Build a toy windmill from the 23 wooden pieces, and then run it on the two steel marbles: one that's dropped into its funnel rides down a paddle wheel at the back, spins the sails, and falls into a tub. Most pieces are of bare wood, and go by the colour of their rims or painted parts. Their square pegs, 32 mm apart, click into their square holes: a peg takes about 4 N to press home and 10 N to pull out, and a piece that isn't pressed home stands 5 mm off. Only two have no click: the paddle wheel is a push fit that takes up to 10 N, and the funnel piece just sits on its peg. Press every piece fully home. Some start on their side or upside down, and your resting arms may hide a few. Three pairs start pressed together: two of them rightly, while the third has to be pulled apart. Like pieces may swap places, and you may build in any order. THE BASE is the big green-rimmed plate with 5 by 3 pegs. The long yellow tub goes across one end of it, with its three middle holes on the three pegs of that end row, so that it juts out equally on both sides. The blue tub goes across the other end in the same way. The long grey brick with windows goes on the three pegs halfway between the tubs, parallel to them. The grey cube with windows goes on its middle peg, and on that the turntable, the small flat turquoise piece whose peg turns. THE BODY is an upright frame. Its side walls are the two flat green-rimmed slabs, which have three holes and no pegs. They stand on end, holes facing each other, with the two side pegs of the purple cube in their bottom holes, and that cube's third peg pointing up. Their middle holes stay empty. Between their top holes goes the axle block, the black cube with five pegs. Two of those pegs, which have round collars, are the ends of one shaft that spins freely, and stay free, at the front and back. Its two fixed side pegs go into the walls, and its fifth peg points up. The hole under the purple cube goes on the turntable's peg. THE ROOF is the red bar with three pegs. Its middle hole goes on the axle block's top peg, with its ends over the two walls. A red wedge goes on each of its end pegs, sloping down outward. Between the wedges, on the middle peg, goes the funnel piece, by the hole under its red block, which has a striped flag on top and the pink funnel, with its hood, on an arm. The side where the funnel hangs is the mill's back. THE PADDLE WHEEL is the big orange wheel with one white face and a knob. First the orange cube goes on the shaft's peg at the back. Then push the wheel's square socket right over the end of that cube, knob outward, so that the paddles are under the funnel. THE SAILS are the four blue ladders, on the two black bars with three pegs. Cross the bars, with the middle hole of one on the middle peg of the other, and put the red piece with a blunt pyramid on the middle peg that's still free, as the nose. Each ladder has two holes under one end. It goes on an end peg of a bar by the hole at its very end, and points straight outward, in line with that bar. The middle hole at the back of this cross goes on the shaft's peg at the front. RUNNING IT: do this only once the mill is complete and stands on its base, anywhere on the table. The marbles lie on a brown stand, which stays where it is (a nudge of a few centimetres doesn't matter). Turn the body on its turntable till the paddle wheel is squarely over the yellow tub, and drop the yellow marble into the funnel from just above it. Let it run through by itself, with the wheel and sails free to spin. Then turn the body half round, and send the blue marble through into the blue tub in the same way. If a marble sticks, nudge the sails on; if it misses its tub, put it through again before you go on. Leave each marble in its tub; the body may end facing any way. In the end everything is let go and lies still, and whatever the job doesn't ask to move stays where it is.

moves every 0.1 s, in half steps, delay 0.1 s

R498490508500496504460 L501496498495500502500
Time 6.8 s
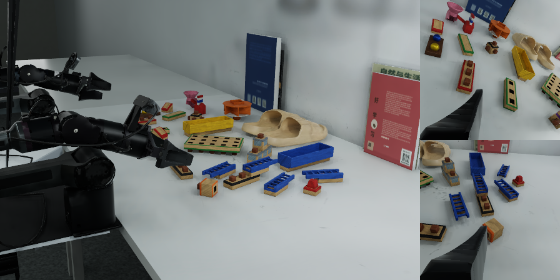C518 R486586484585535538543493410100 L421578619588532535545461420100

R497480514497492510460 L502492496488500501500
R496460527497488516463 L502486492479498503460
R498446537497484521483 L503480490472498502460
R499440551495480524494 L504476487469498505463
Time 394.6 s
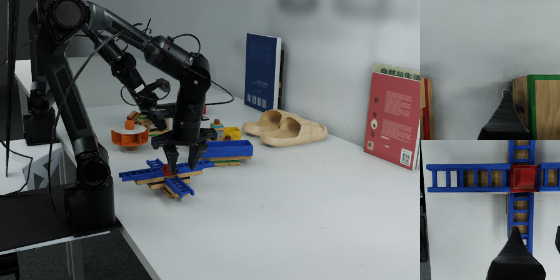C518 R486597494488595527591500541040 L464609619542589521537504407047

R510480489496502494500 L504498500
R510480489496502494500 L504498500499500497460
R511480487496502494500 L504498500499500497460
R512478488499502493500 L502498501501500498467
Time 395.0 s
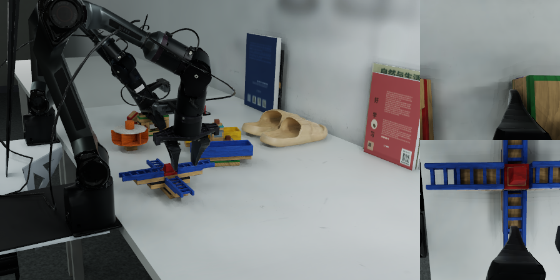C518 R488595493490596527591498541040 L464608619542588520537504407030

R507484490498502495500 L500498500500500500469
R504488491 L500500500500500500469
R502492492 L500500500500500500469
R504492493
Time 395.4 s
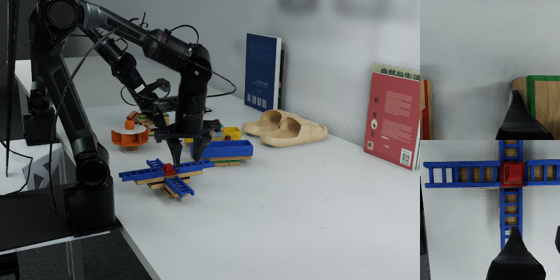C518 R488594493491596527592497540040 L464608620542588521537504407030

R504492493
R504494493
R502496492
R501498494
hold
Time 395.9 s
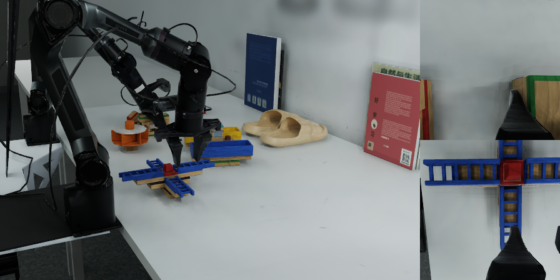C518 R489593492492596526592496540040 L464608620542588521537504407030

hold
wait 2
L500488500
L500478500
L506476496506510501490
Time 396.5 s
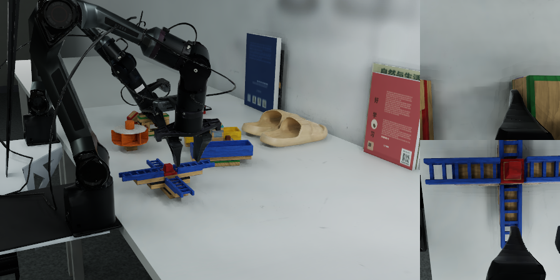C518 R489593492492596526592496540040 L464608619542589520536504407031

L513474495513518502490
L521474493521528503490
L526474488525536503490
L528476485529542505490
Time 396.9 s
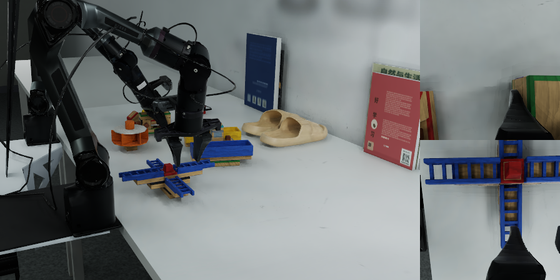C518 R489593492492596526592496540040 L467605618543588521525511404031

L528480485530544506490
L526482484530544508490
L526484484530544508490
L527484482531544509490
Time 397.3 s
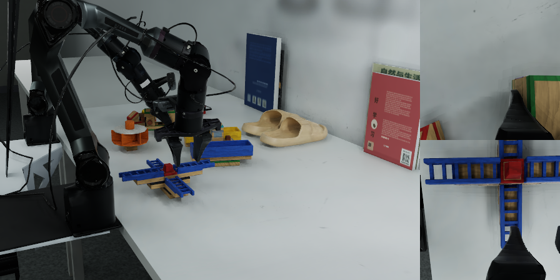C518 R489593492492596526592496540040 L472603615546586523501525403031

L528484480532542507490
L528484480532542507490
L527482482532542507490
L527482482532544507490
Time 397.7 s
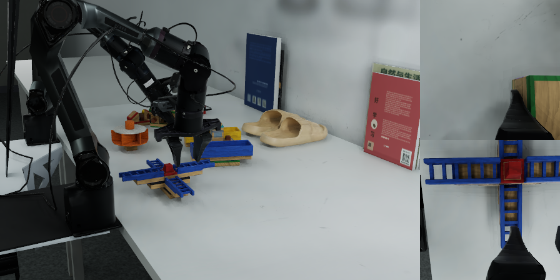C518 R489593492492596526592496540040 L476601612549584525478539411031

L526482479534544508490
L526482479535542506490
L526482479535542506490
L526482479533540505490
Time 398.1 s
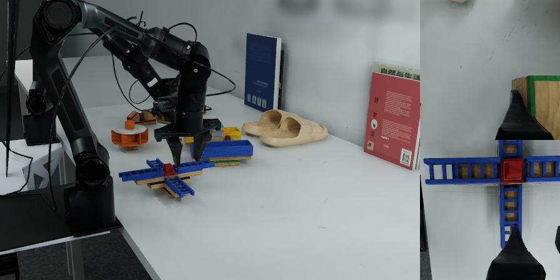C518 R489593492492596526592496540040 L480599608552582526459550424031

L527480477533540505490
L527480477536540504490
L528478476536540504490
L527478477536540504490
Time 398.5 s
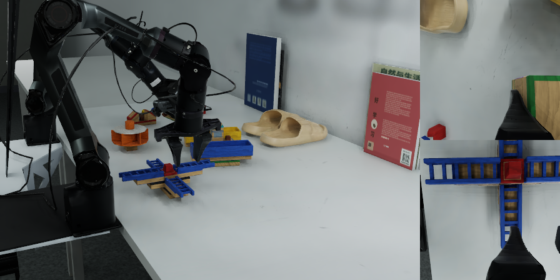C518 R489593492492596526592496540040 L484597604556578527441561447031

L526478475536540504490
L526478475536540504490
L526478475536538504490
L526478475538538503490
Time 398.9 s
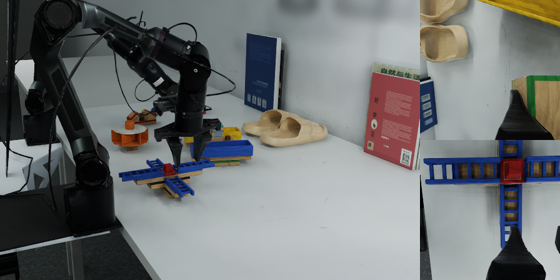C518 R489593492492596526592496540040 L488595599561575527430566473031

L524476474538538503490
L525476472538538503490
L525476472538538503490
L523476471539538502490
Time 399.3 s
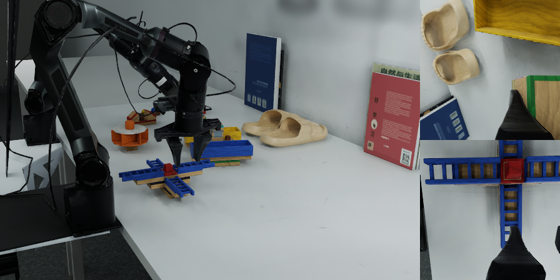C518 R489593492492596526592496540040 L492593595565571527426567502031

L523474471539536502490
L523474471539536502490
L523472471539536502490
L521472470540534500490
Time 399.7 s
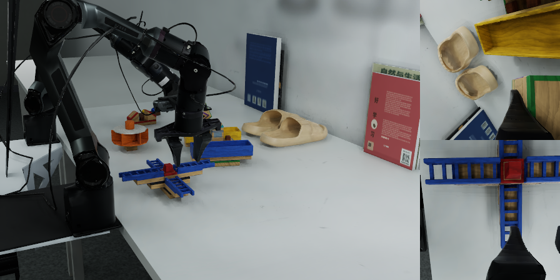C518 R489593492492596526592496540040 L496590590570567525428563530031

L521472470540534500490
L520472468540534500490
L520472468542534501490
L520472468543534499490
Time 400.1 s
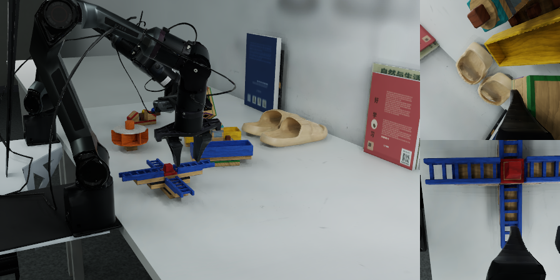C518 R489593492492596526592496540040 L499588584574563523437554555031

L519472467543532499490
L519470467544532497490
L519470465544532497490
L519468465544532497490
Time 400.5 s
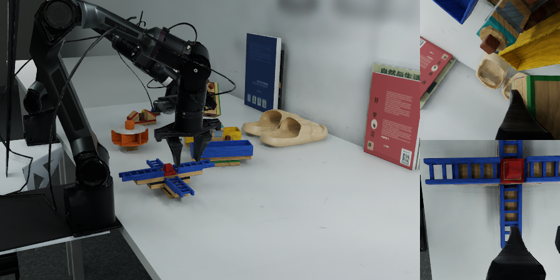C518 R489593492492596526592496540040 L502585579579558521450540576031

L518468464544530497490
L515468465544530497490
L516468463545530495490
L515470465545528495490
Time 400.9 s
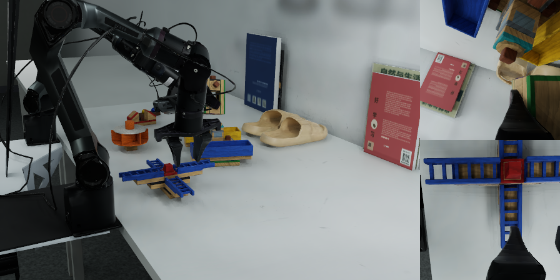C518 R489593492492596526592496540040 L504583573582554518466523591031

L513472469541524494490
L510476476534518494490
L510482480527514495490
L508484484524512496490
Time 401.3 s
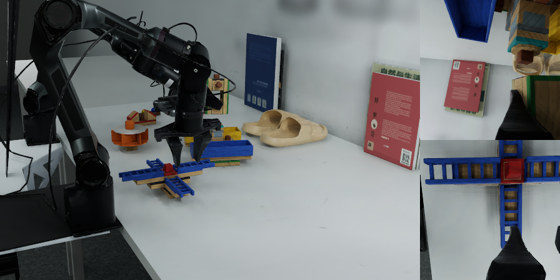C518 R489593492492596526592496540040 L506581568585550516478507597031

L506486487521510495490
L504492491516506495490
L503496495512502495490
L501502498508500497490
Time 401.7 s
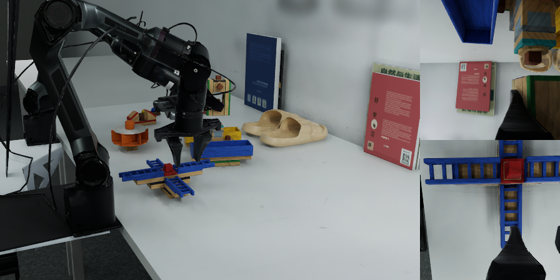C518 R489593492492596526592496540040 L507581566586548515484500599031

L500502500506500496490
hold
L498496504
L496494503
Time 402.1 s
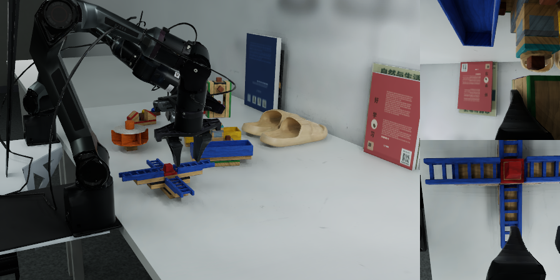C518 R489593492492596526592496540040 L508582566587547515484498599031

L496494503
L497494501
L499494502
L499496502
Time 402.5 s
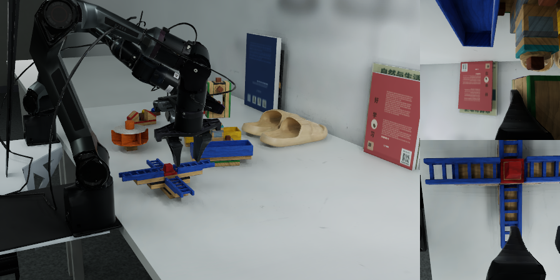C518 R489593492492596526592496540040 L508582566587547515484497599031

L499496502
hold
hold
hold
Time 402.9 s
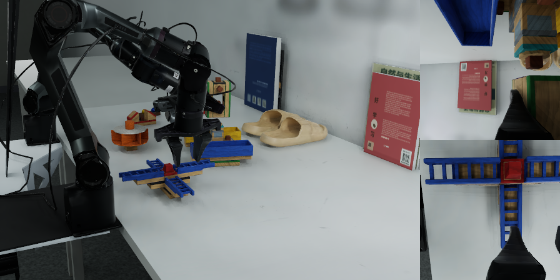C518 R489593492492596526592496540040 L507582566587546516484497599031

L499502502
L497506501
L497506501
L500504500
L501504498
L501504498
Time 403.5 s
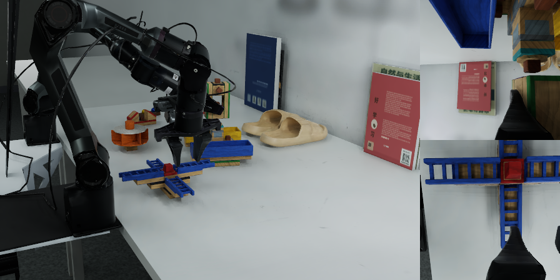C518 R489593492492596526592496540040 L507583566587546516484497599031

L501504498
L500504500
L500506500
L501506498
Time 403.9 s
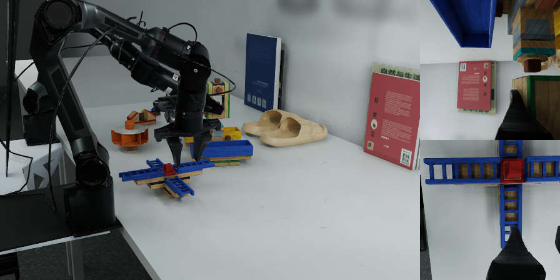C518 R489593492492596526592496540040 L507583566587546516484497599031

L501504498
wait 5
L501500498
L501500498
L501502498
hold
hold
hold
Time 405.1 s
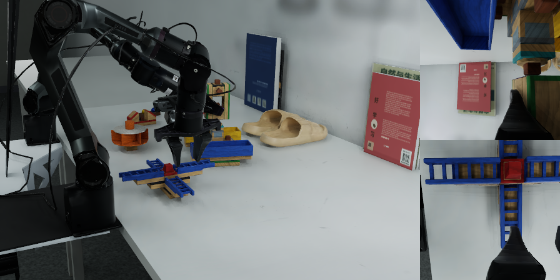C518 R489593492492596526592496540040 L507584566587546516484497599031

hold
L499500497
L499502497500504500490
L499504497
L498506499
L499506502
L500506504
